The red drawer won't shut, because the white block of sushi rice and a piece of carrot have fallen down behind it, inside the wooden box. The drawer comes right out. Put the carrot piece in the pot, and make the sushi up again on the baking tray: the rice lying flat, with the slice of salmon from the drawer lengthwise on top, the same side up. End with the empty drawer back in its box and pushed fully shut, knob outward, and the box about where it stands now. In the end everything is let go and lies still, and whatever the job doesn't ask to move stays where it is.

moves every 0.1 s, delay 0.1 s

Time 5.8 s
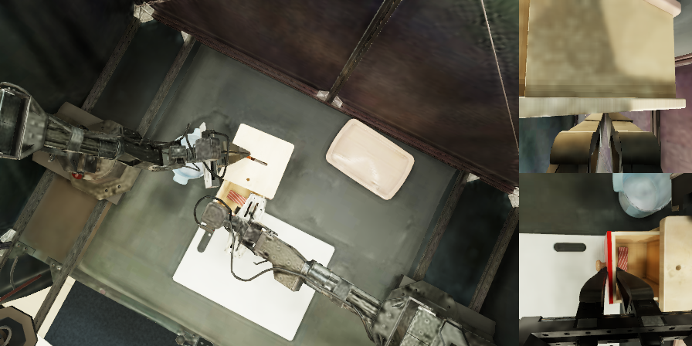C585 R484729245464591522540494591012 L493716281591540509490501599000

L492511499500500504500
L492511499500500504500
L492511499500501504500
L492511500500501504500
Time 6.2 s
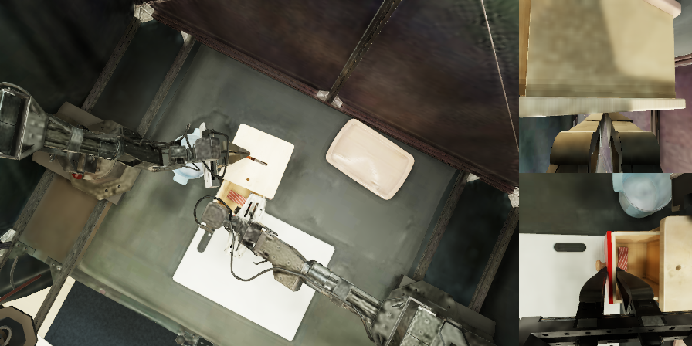C585 R484729245464591522540494591012 L493716281591540509489502599000

L492511500501501504500
L492512499500500504500
L492511499500500504500
R500498499499500500490 L492511499500500504500
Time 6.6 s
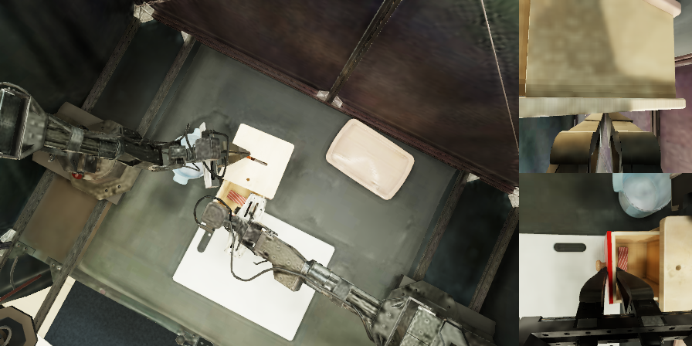C585 R484729245464591521540494591012 L493716281591540509489502599000

R500496498498500501490 L492511499500501504500
R498495494 L492512499500501504500
R496495491498500501490 L492512499501501504500
R494495486 L492512499501500504500
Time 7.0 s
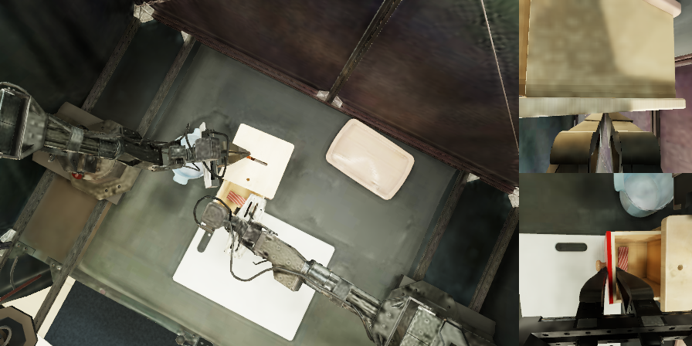C585 R483730243464591520541496591012 L493716281591540509490501599000

R492496481 L492512499500500504500
R490496478 L493511500500500504500
R491495479 L493511500501501504500
R492495480 L493511499501501504500
